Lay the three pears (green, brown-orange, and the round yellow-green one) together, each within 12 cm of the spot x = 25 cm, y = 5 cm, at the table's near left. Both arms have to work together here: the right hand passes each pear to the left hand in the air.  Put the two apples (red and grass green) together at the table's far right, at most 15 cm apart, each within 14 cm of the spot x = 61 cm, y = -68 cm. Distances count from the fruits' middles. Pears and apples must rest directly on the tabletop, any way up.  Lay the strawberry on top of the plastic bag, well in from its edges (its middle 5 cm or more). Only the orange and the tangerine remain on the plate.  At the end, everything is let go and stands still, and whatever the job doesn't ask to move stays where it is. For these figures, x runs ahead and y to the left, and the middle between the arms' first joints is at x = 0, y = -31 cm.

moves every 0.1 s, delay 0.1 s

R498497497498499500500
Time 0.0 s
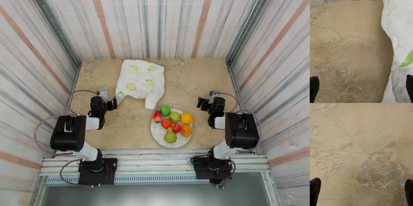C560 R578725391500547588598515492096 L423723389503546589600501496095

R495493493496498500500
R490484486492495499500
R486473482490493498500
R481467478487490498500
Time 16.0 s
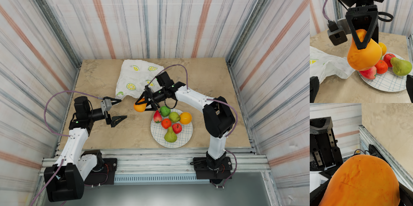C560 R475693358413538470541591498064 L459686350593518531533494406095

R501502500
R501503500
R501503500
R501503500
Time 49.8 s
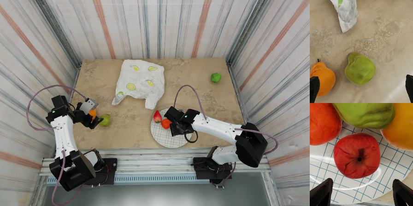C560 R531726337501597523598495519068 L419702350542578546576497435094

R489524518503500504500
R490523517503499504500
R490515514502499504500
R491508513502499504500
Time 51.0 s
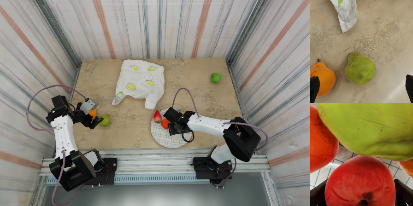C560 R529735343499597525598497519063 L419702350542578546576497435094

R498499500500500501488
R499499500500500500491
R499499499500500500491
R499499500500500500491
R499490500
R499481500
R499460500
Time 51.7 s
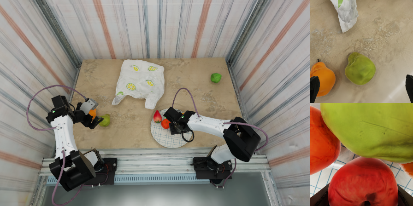C560 R528734343498597525598497519054 L419702350542578546576497435094

R500442500
R506432503
R514431505
R521448505497500497490
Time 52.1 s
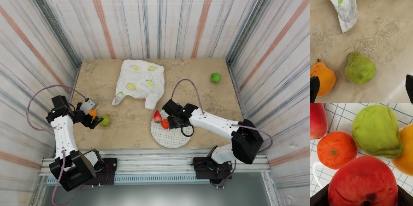C560 R525718347494596528598501519054 L419702350542578546576497435094

R524464503496499495490
R519481496496498495490
R513489493497498496490
R508493492498498498490
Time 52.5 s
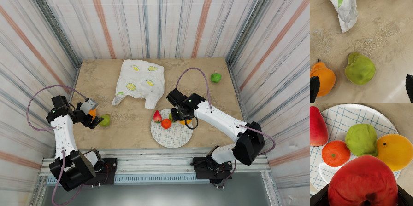C560 R529707350496596527598499518054 L419702350542578546576497435094

R505493495
R504493496
R504492497
R503492498
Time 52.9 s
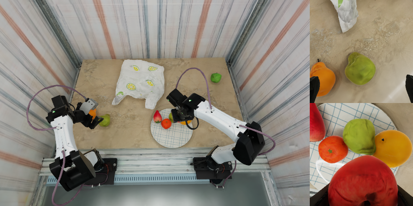C560 R530708349498597525598497519054 L419702350542578546576497435094

R502493499
R501495499
R501498500
hold
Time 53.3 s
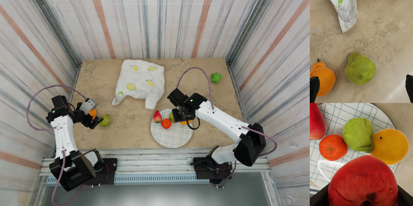C560 R531706348497597525598498519054 L419702350542578546576497435094

hold
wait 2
R504501510
R509501519500501500490
R518503538501503500490
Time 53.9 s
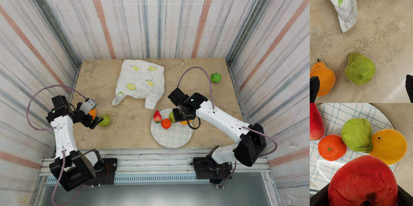C560 R532706350497597525598498518054 L419702350542578546576497435094

R523506552502502500490
R527511563502502499490
R526512569503500500490
R524510573504499501490
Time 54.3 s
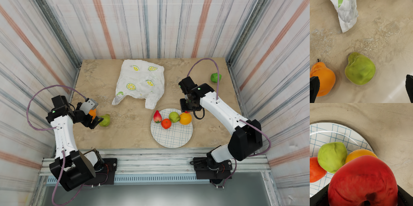C560 R543706365501597525600497509054 L419702350542578546576497435094

R524509574505498501490
R524510575505499501490
R525511574505499501490
R526512574505500501490
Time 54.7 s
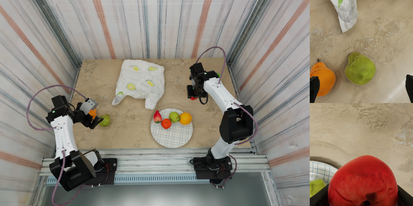C560 R554707387502596528600497505054 L419702350542578546576497435094

R527513574504500501490
R528514574504501501490
R528515572503501501490
R529521567501501501490
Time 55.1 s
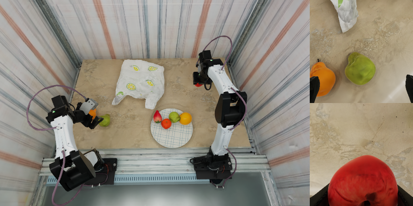C560 R565708411502594534600497501054 L419702350542578546576497435094

R529527564499501501490
R522547549496501501490
R515565534494500501490
R504572514492499501490
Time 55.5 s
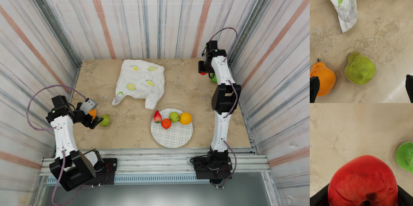C560 R576712433504592539600497497054 L419702350542578546576497435094

R498565509494499501490
R496551509
R496547508
R496542506
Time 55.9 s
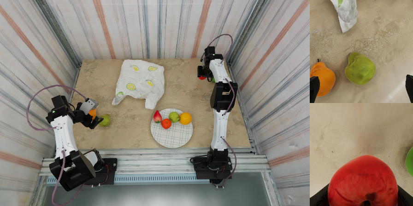C560 R577725434504594533600497497054 L419702350542578546576497435094

R496535505
R496529505
R496528503
R496529502
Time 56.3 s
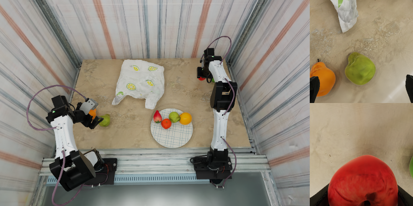C560 R577728435504594535600497497054 L419702350542578546576497435094

R496529501
R496526500497499501528
R496518499498499501528
R497506500500499501518
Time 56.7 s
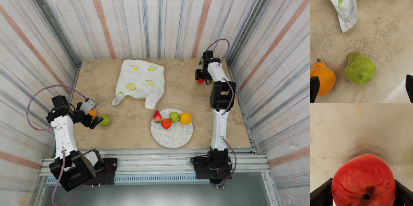C560 R577734435503595533600498497072 L419702350542578546576497435094

R498498501
R499496501
R499496500
R500487496
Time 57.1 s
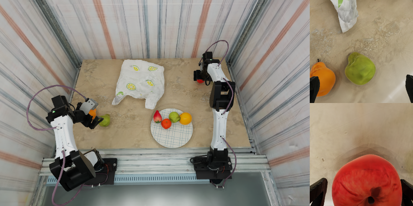C560 R576736436502594533600499497081 L419702350542578546576497435094

R500478494
R500457488
R499436482
R492420471500494498500
R485409462501487497500
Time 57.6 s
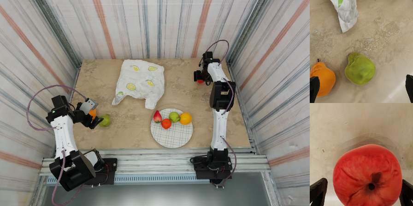C560 R576733432502596529600499498081 L419702350542578546576497435094

R474425450499478495500
R464452440495470494500
R459480432491466493500
R459494433489464493500
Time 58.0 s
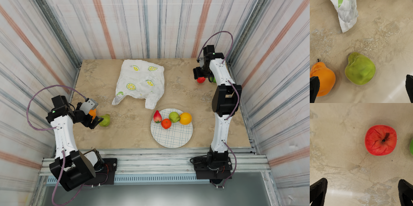C560 R568713421500595531598494519081 L419702350542578546576497435094

R463494436491463493500
R464487440494463494500
R465483440495463494513
R464482440495463494513
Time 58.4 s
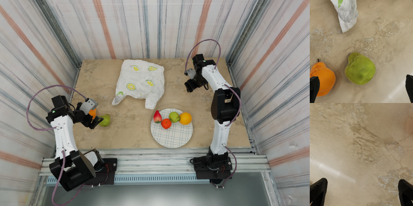C560 R554717401497598519584492554084 L419702350542578546576497435094

R465485438494463494506
R467488437493463494500
R470489436493464493500
R471489436493464493500
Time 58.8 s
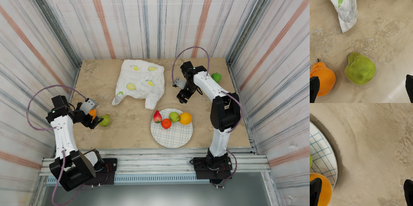C560 R540716384495599512556493583094 L419702350542578546576497435094

R473489437493466493500
R476489439493467493500
R485490450494474493500
R493490459495479494500
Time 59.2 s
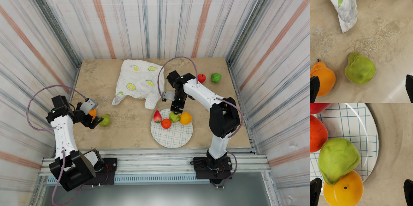C560 R526716367496600505522496598094 L419702350542578546576497435094

R503490472496488495500
R510489481498494496500
R513488487498498496500
R513488488499499496500
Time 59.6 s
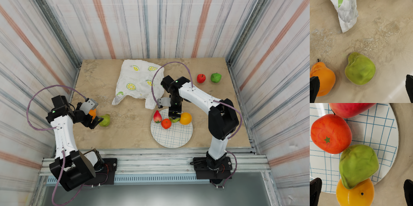C560 R523716361498600501508499600094 L419702350542578546576497435094

R512488489499500496500
R512488489499500497500
R511489490499500497500
R508493493
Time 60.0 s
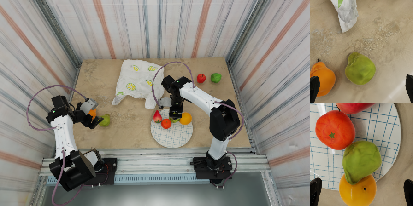C560 R524714359498600501507499600094 L419702350542578546576497435094

R505498495
R503501498
hold
R499501501
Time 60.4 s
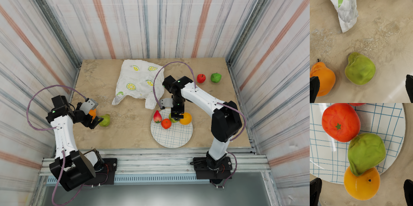C560 R526713357500600500507500600094 L419702350542578546576497435094

R499501501
R499501502
R499501502
R498501501
R498501501
R499501501
R499501502
R498509503
R498517504
R498529504
R498540505
R496545506
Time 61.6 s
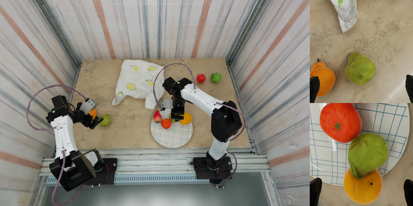C560 R527717357501600499507501600094 L419702350542578546576497435094

R494545508
R493539509503500502500
R493534510503500503500
R494523509503500503500
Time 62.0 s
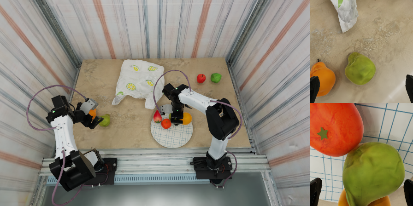C560 R527729356502600498507502600094 L419702350542578546576497435094

R495515508502500502500
R496509506
R497508504
R497508503
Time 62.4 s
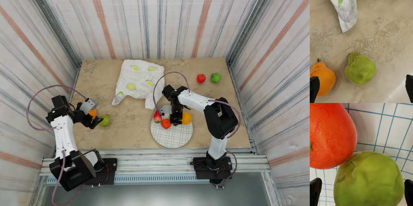C560 R526732357501600500507500600094 L419702350542578546576497435094

R498508503
R498507502
R499504501
R500502500500500500460
